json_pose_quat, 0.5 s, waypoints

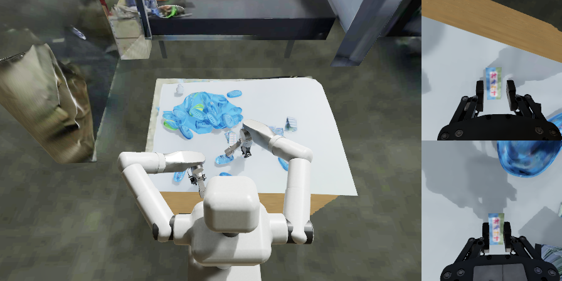R 508 -118 31, -1 -1 -100, 89 46 -1, 17. L 331 156 17, 0 0 -100, -35 93 0, 28. Camera -152 45 1298, 51 3 -86, 3 -100 -2
{"right": {"position": [0.508, -0.118, 0.031], "rotation": [0.003, -0.521, -0.854, 0.005], "gripper": 0.017}, "left": {"position": [0.331, 0.156, 0.017], "rotation": [0.001, -0.180, 0.984, 0.002], "gripper": 0.028}}

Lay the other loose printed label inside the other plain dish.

{"right": {"position": [0.498, -0.059, 0.056], "rotation": [-0.002, -0.568, -0.823, -0.002], "gripper": 0.012}, "left": {"position": [0.330, 0.154, 0.012], "rotation": [-0.001, -0.184, 0.983, -0.001], "gripper": 0.027}}
